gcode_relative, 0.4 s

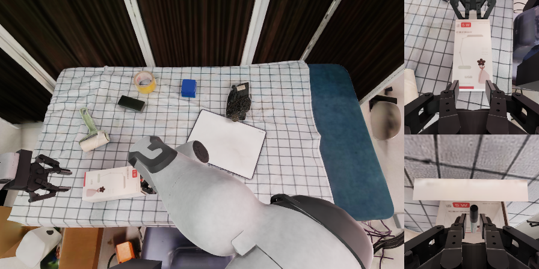R 369 239 40, -16 68 -72, -97 -22 0, 21. L 327 437 172, 11 -49 -87, -98 -22 0, 40. Camera 222 -7 857, 39 4 -92, 8 -100 -1

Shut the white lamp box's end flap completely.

T1 G91 G1 X16.9 Y-60.3 Z29.3 A-9.3 B-2.1 C0.3 S30.3
